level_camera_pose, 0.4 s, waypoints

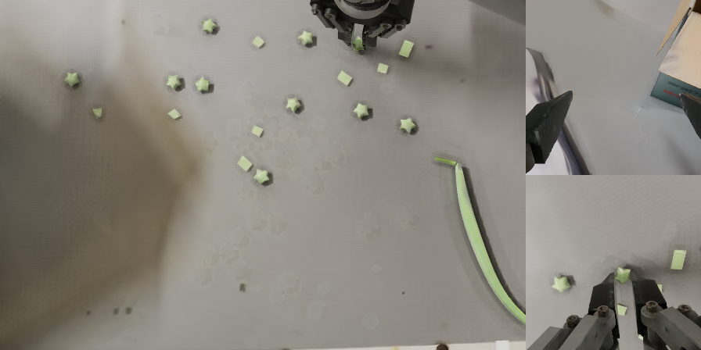R 33 842 326, 0 100 0, 97 0 -23, 15. L -774 602 163, 41 59 70, 87 -1 -50, 88. Camera 857, -8 97 22, 100 8 0
R508710331500600500597500477015 L307651291541559570587499450088

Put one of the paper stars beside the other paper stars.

R508706332500600500597500477013
